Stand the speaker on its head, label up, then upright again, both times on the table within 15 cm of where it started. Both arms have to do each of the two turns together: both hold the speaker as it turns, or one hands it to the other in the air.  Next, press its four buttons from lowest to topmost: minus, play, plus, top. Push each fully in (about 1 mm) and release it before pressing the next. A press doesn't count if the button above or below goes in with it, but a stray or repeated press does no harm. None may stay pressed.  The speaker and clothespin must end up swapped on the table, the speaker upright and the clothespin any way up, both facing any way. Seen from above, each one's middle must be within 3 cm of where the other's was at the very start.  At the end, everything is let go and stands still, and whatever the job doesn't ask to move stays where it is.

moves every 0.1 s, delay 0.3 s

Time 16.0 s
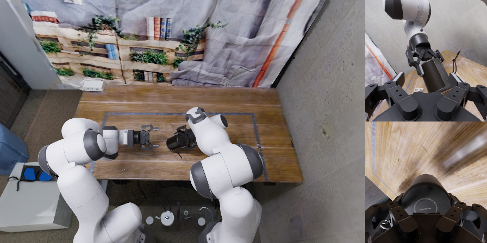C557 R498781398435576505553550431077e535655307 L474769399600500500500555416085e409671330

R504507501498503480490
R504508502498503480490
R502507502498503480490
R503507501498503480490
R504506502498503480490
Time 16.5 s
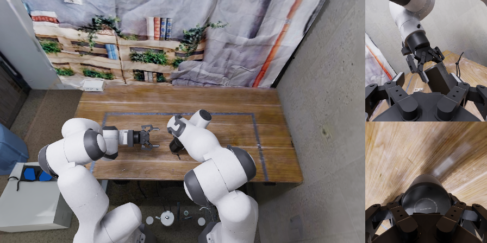C557 R500786398466594504562525426077e529656303 L474769398600500500500555416085e409671330

R502506502499502485490
R501506503499501490490
R502504502500501495490
R502503503
R500503501
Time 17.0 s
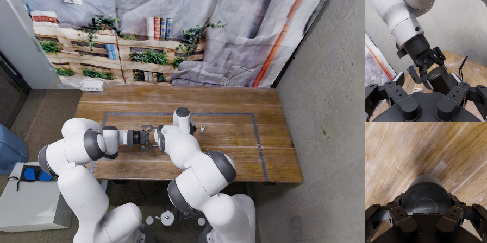C557 R500790398497600500564502423077e517661301 L474769398600500500500555416085e409671330

R500506501
R500506502
R499504503
R499501503
R499500502
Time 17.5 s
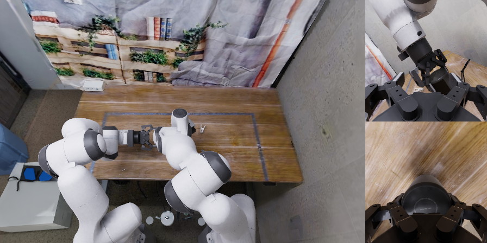C557 R501793397500600499563499422077e515664302 L474769398600500500500555416085e409671330

R500499502
R500499502
R500499502
R500499502
R499499502
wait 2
R500500501500500500514
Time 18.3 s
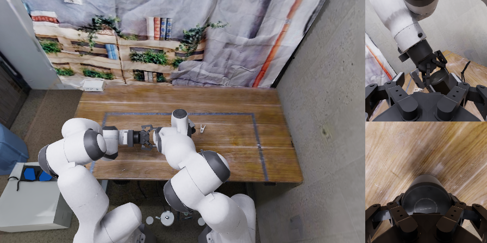C557 R501794398500600500563500422077e514664302 L474769398600500500500555416085e409671330

R500500501500500500508
R500500500500500500508
hold
hold
hold
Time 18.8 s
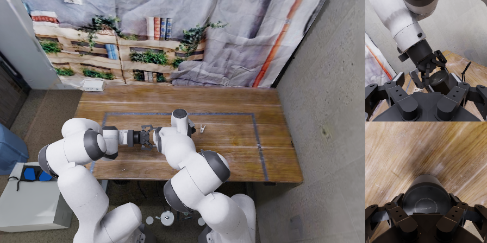C557 R501794398500600500563500422084e514664302 L474769398600500500500555416085e409671330

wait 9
R500500500500500500460
R500499500500500500460
R500499500500500500460
R500499500500500500460 L500500500501500500500
R500493500500500500460 L500500500502500500500
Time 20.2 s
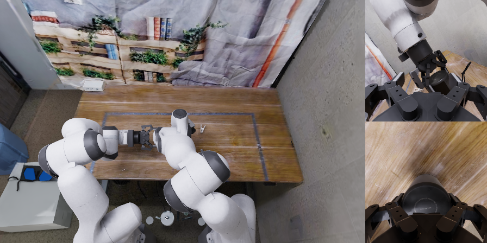C557 R501794398500600500563500422079e514664302 L474769398600500500500555416085e409671330

R500488500500500500460
R499479500500500502490 L500500500502500500500
R500476500499501504490
R500480500498502509490
R500486500498502514490 L500500500502500500500
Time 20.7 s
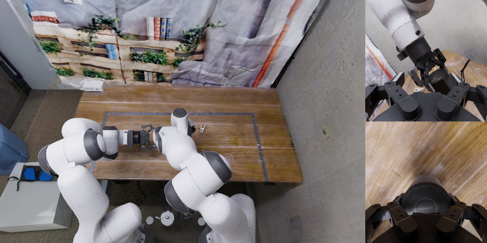C557 R501791398500600500563500422077e516663302 L474769398600500500500557418085e409671330

R499492500498502518490
R498493500498502519490
R496493501497502519490
R496493501497502519490 L500500500501500500500
R497493501497502519490
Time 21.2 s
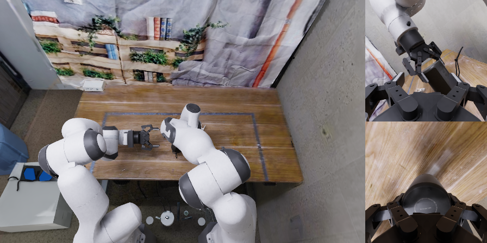C557 R501783398478597497559511420077e527657302 L474769399600500500500559419085e409671330

R497492501498503519490
R497492501498503519490
R497492501498502519490
R497492501497502520490
R498493502497502519490
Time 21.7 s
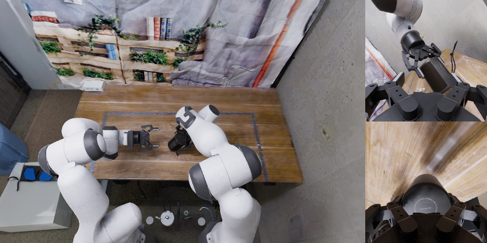C557 R499780398446584495548526416077e535655307 L474769398600500500500560420085e409671330

R497494502497502519490
R497493502497503519490
R497492502498503519490
R498492502498503519490
R498492501497502519490
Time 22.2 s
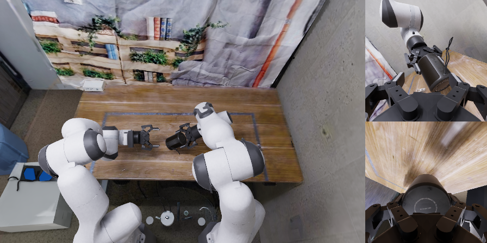C557 R498776397420560494534536413077e538658313 L474769398600500500500560420085e409671330

R498493502497502519490
R499493503497502519490
R498492502498503519490
R498492501498503518490
R499492502497502518490
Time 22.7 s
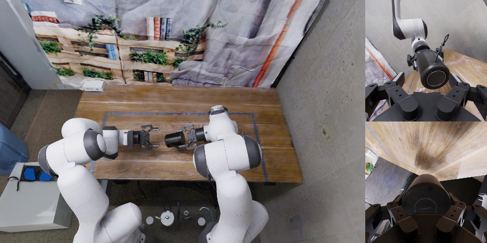C557 R497772398405530497516540410077e539663323 L474769399600500500500560420085e409671330

R499494502498501513490
R500497503499501508490 Le495500498
R499497501500501503490 Le495500498
R499496500
R500498500
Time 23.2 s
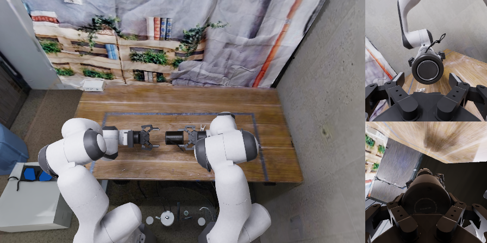C557 R497770398400502500501539408077e541671332 L474769399600500500500560420085e409671330

R500498500
R500497501
R500497501
R500498501
hold
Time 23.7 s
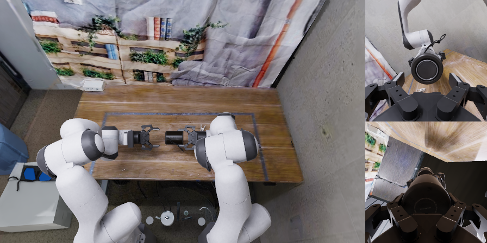C557 R497769398400501500500540408077e541671333 L474769399600500500500560420085e408671330

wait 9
L504499500
L507499500
L515499501
L519500502
L521500501
L519501501
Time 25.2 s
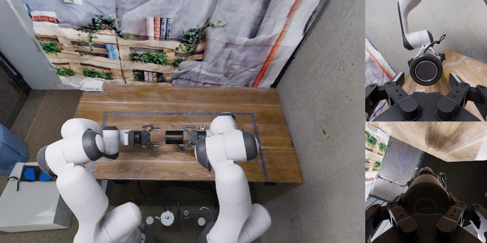C557 R497769398400500501500540408077e542671333 L476769398600500499500560420085e409671330

L510500500
L509501501
L509500500
L510500500
L509501501
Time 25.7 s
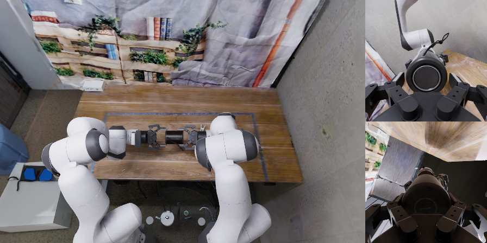C557 R497769398400500501500540408077e542671333 L484769399600500499500560420085e412670331

L506500501
L507500501
L507501500
L506501501
L506501501
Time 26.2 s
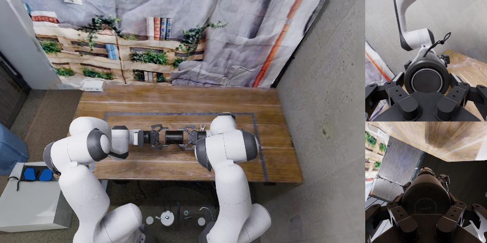C557 R497769398400500501500540408077e542671333 L488768399600500500500560420085e413670331

L504500501
L502501500
hold
hold
L500500501500500500460
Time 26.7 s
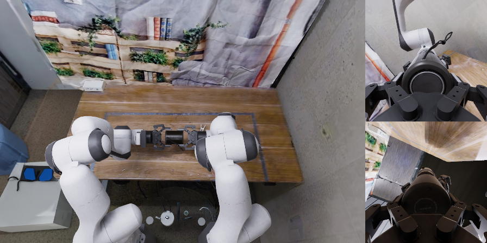C557 R497769398400500501500540408077e542671333 L491768399600500499500560420085e414670331

L500500501500500500460
L500500501500500500460
L500500500500500500460
L500500500500500500460
L500500500500500500460
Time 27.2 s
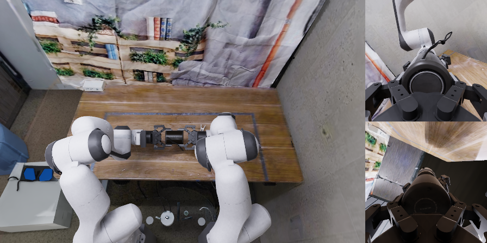C557 R497769398400500501499540408077e542671333 L491769398600500500500560420076e414670331

R500500499500500500514
R500499499500500500508
R504499500500500500508
R508501500
R520503501
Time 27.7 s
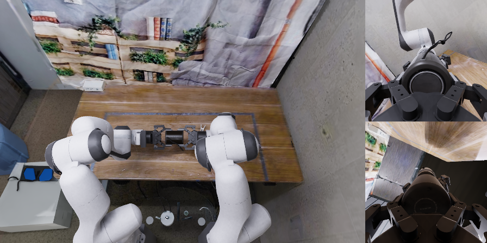C557 R497769398400500501499540408080e542671333 L491769398600500500500560420076e414670331

R528503500
R533504500 L501501500500499504490
R532505500499500499500 L502504501500499508490
R526507497496502495500 L505506500499499514490
R522508495494505493500 L507507500498499517490
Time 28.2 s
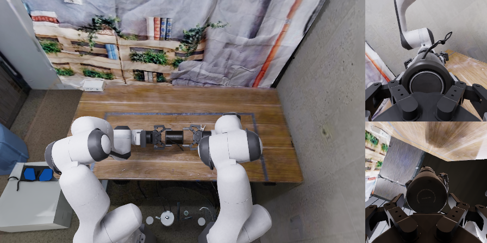C557 R505768398400500501499539408085e545670333 L491769399600501500500560420076e414670331

R518508491493507490500 L507509499498498520490
R516509490492508489500 L506509499498498520490
R516510490492508488500 L505509499498498520490
R516509490492509489500 L505510500498499520490
R516510490492509489500 L505509500498498520490
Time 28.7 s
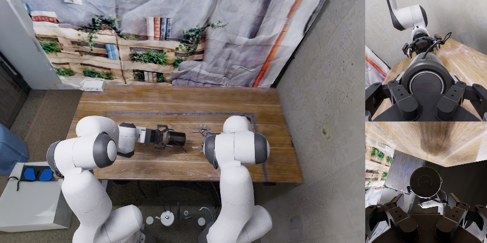C557 R518771396401510508495531405085e549667330 L493773399596528502485556419076e422662324

R516509490492508489500 L505509500498498520490
R517510490491508489500 L505509499498498520490
R517509491491508489500 L505509499498499520490
R517509490492508489500 L504509500498498520490
R516509491492508489500 L504508501498498520490
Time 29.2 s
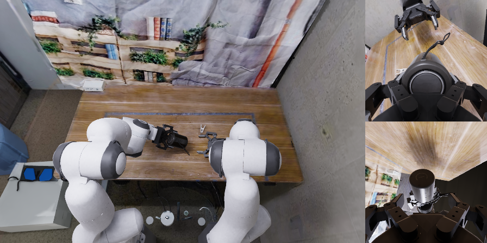C557 R527775390407531520485517403085e552657318 L496778399579561503469545416076e432656316

R515509492491508488500 L503508500498498520490
R514508492491508488500 L503508501498498520490
R511505494492508489500 L502508501499498520490
R511505494493508490500 L502508501499498520490
R509505495495505493500 L503509502498498521490
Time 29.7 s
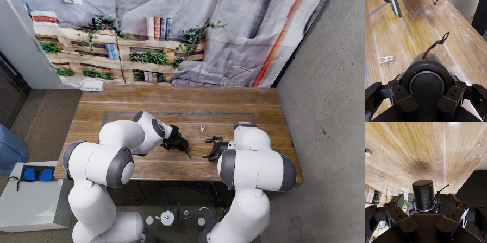C557 R535780386419552527472506404085e557651305 L498783398553585502457529414076e440654313

R505504497496503495500 L503509503498498521490
R503503499498502497500 L503508504499498520490
R501502500 L503507503499498519490
L502507503499499515490
R502502500 L502507504500499510490
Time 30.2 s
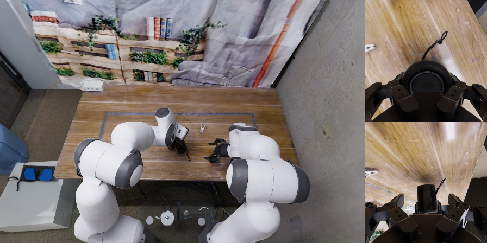C557 R539781383428564528463500407085e562648297 L500788397520598501452510413076e447656314

R502502501 L501505504500499505490
R502501501 L499504502
L501503502
L501505502
L501506502
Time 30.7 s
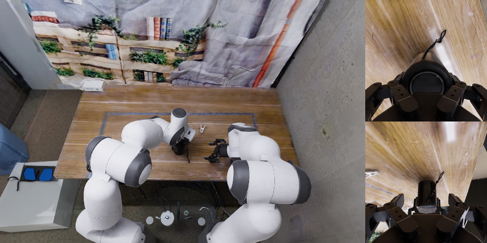C557 R539781383429564529463500407085e562648296 L500792398500600499453499412076e452659318

L502504502
L501500502
L501499502
L501499502
L501499502
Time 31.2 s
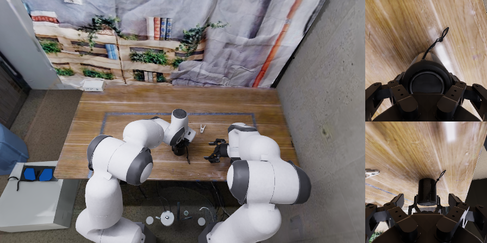C557 R539781383429564529463500407085e562648296 L500795398500600499453499412076e453660319

L501499502
hold
hold
R496504501500500500460 L500500500501500500514
R493506502500500500460 L500500500501500500509
R485513505500499501460 L500500499500500500509
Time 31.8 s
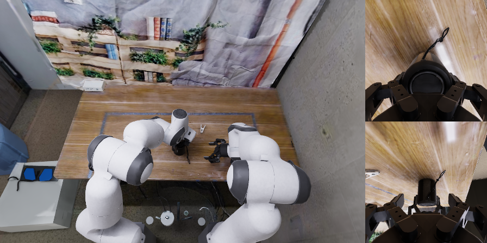C557 R539781383429565529463500407085e561648297 L501795398500600499453499412076e453660319

R480517508500500501460
R477522510500500500460
R476522510500500499460
R485511507500500500460
R489510506501500501467
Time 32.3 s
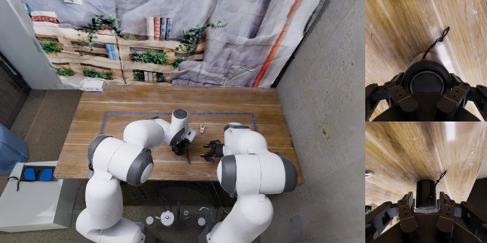C557 R533787386429564528463500407047e555650304 L501795398500600500453500412085e453660319

R489509505501500501477
R487513505500500500486
R487512505
R491506505
R493506503
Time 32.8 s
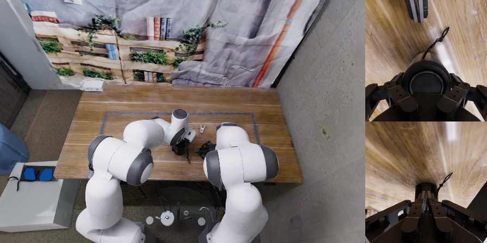C557 R525795389429565528463500407003e546655312 L501795398500600500453500412085e453660319

R495504501
R495504502
R495503502
R494505502
R495504501
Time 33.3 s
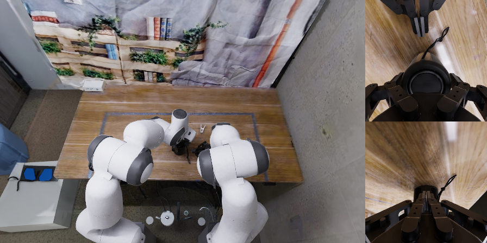C557 R521798391429565528463500407002e542658315 L501795398500600500453500412085e453660319

R497503501
R497502502
R498501501
hold
hold
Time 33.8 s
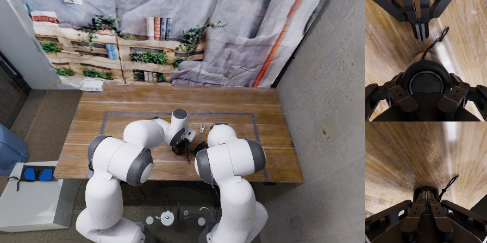C557 R519800391429565528463500407002e540659317 L501795398500600500453500412085e453660319

hold
R498501501 L500500500500500500460
R497502502 L500500500500500500460
R494504503500498501498 L500500500500500500460
R493506504 L500500500500500500460
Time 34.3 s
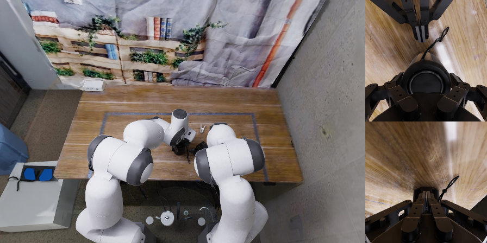C557 R519800392429565528463500407002e540659317 L501795398500600500453500412083e453660319

R495506504500498500498 L500501500500500500460
R496505503 L500501500500500500460
R495502502 L500502500
R494501502 L500502500
R495501502 L500502500
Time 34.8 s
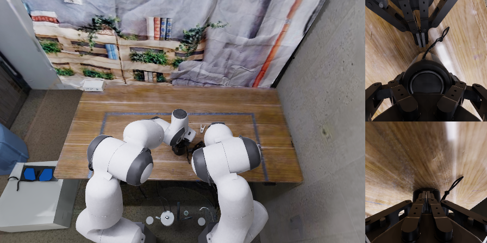C557 R516802393428564526466500406002e538661319 L501794398500600500453500412076e453660319

R494501502 L500502500
R494501502 L500502500
R496501502 L500502500
R498501501 L500502500
R498501501 L500502500
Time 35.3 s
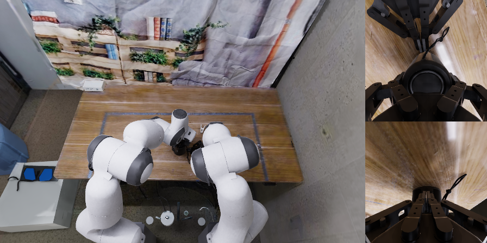C557 R514802394428564526466500406002e537662320 L501794398500600500453500412076e453660319

R498501501 L500502500
R498501501 L500502500
R498501501 L500502500
R498501501 L500502500
R498501501 L500502500
R498501501 L500502500
R498501501 L500502500
R498501501 L500502500
R498501501 L500502500
R498501501 L500502500
R502501500 L500502500
R506501498 L500502500
R508497498 L500502500
R507492497 L500502500
R503490498 L500502500
R500492498 L500502500
R497497499 L500502500
